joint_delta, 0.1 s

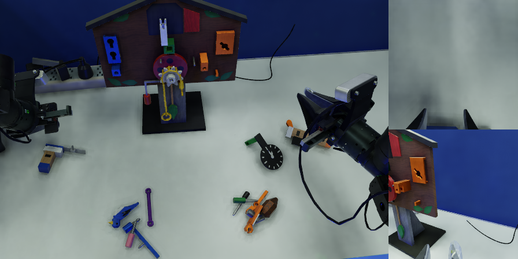R joints -1 98 27 79 -31 6, 412 -222 189, 86 50 9, 51 -86 -3, 16. L joints 2 113 81 -21 11 -1, 504 287 66, 55 -17 -82, -5 -98 17, 30. Camera -43 22 618, 68 -6 -73, -9 -100 0

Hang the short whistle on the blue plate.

R415482450552340511499 L463558643253400522501
